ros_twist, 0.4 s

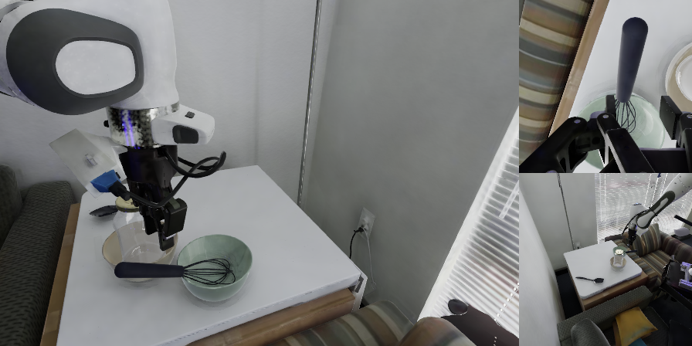R 558 -27 188, 0 2 -100, 23 97 1, 44. Camera 324 -347 498, 76 46 -46, 54 -84 5

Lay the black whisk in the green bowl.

twist: {linear: {x: 0.000, y: 0.001, z: 0.000}, angular: {x: 0.00, y: 0.00, z: 0.00}}
gripper: {position: 0.044}
